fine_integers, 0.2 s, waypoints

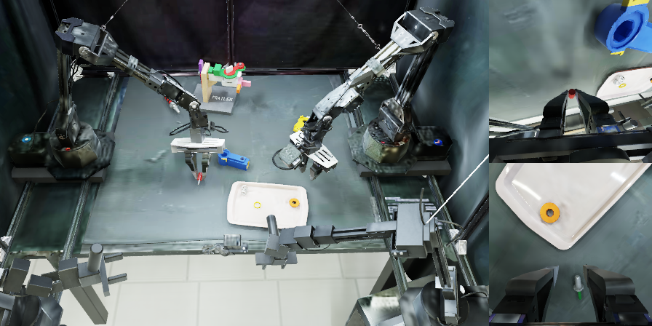R -107 -221 63, -10 9 -99, 81 59 -3, 31. L -93 92 48, -39 -6 -92, -14 -98 12, 12. Camera -883 -16 1017, 65 -2 -76, -2 -100 0
-10735,-22052,6258,-13712,-26858,-521,3101,-9264,9209,4764,29770,-2479,-5969,1202

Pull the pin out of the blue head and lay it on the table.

-8416,-23653,6148,-13903,-28136,107,3030,-8655,9516,3686,30193,-833,-7388,0
